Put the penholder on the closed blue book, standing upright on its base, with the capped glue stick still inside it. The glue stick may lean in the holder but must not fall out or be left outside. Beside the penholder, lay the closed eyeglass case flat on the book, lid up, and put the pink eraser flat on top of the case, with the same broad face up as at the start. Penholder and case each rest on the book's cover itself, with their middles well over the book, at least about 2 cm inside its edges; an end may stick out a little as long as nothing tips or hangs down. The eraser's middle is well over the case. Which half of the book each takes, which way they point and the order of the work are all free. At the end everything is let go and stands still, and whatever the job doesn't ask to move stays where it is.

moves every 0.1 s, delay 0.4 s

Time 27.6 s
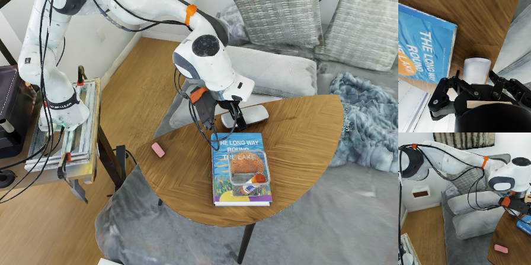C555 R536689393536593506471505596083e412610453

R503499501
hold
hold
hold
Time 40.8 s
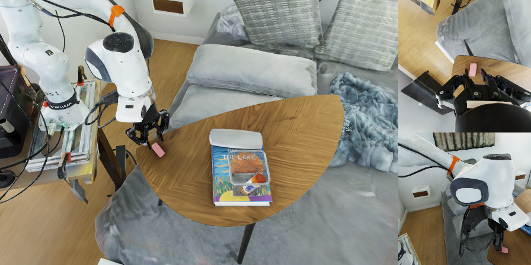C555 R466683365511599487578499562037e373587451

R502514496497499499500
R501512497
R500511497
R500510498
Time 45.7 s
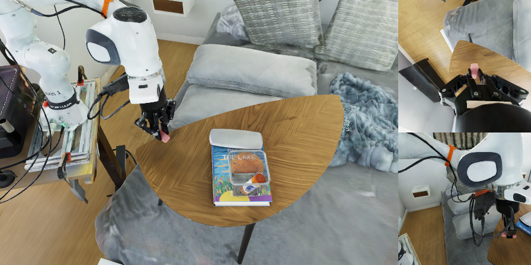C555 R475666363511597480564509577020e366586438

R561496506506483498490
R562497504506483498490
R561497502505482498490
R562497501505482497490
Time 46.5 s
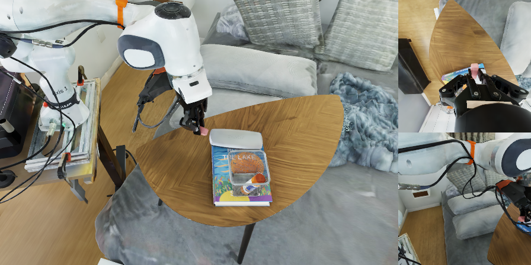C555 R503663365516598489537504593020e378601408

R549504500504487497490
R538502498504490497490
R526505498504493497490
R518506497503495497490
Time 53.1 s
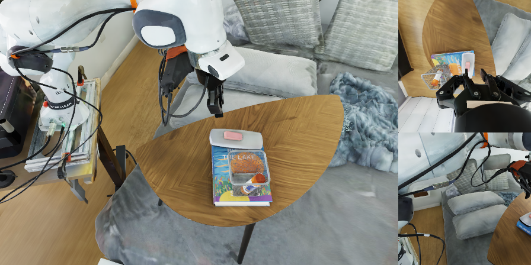C555 R516647370520598498511500599038e391610405

hold
hold
R498500499
R498500499
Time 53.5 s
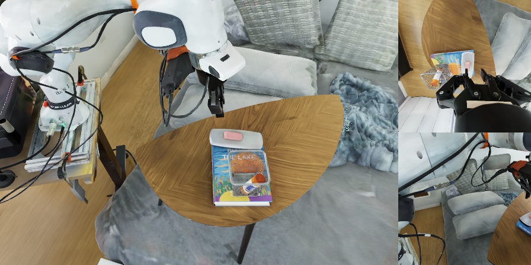C555 R516647370520598498511500599038e391610405

R498500499
R498500499
hold
hold
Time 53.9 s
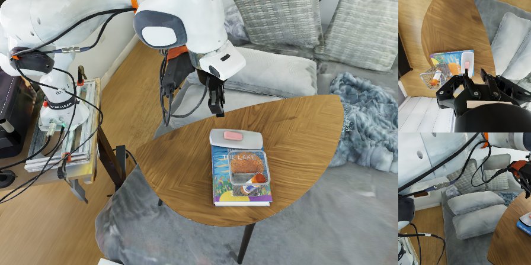C555 R516646370520598498511499599038e391610405

hold
hold
hold
hold
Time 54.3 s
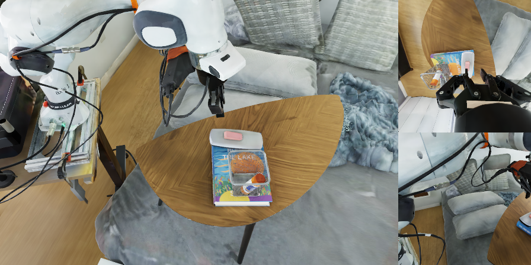C555 R516647370520598498511500599038e391610405

hold
hold
hold
hold
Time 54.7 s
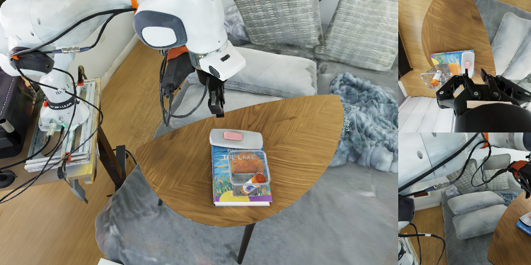C555 R516647370520598498511500599038e391610405

done
